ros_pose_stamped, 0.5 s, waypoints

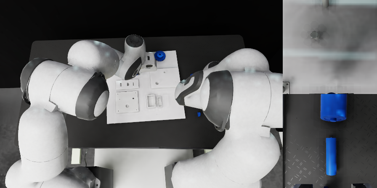R 368 -319 61, 0 0 -100, 6 -100 0, 34. L 512 -21 44, -1 1 -100, 3 -100 -1, 11. Camera 15 -39 1057, 35 0 -94, -4 -100 -1
right_pose: {position: {x: 0.3681, y: -0.3192, z: 0.0614}, orientation: {x: -1.000, y: -0.031, z: -0.001, w: 0.001}}
right_gripper: {position: 0.0344}
left_pose: {position: {x: 0.5119, y: -0.0215, z: 0.0439}, orientation: {x: -1.000, y: -0.016, z: 0.004, w: 0.004}}
left_gripper: {position: 0.0112}

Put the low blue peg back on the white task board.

right_pose: {position: {x: 0.3867, y: -0.3177, z: 0.0412}, orientation: {x: -0.999, y: -0.035, z: 0.000, w: 0.000}}
right_gripper: {position: 0.0342}
left_pose: {position: {x: 0.5118, y: -0.0216, z: 0.0309}, orientation: {x: -1.000, y: -0.016, z: 0.004, w: 0.003}}
left_gripper: {position: 0.0000}
